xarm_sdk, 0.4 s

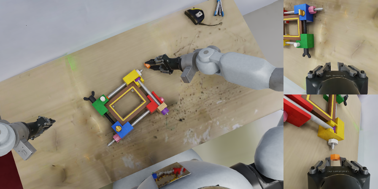R 498 -151 37, 47 64 -61, 64 24 73, 25. L 409 301 137, 15 -34 -93, -29 88 -37, 20. Camera 145 41 1239, 20 -9 -98, -42 -91 0
right.set_servo_cartesian([498.0, -151.4, 36.6, 129.8, -17.1, 129.7])
right.set_gripper_position(213)
left.set_servo_cartesian([408.7, 300.5, 137.4, -158.1, 1.7, -161.3])
left.set_gripper_position(166)

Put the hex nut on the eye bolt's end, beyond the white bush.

right.set_servo_cartesian([496.9, -142.9, 29.2, 130.8, -19.2, 128.5])
right.set_gripper_position(0)
left.set_servo_cartesian([408.7, 300.5, 137.2, -158.1, 1.7, -161.3])
left.set_gripper_position(167)
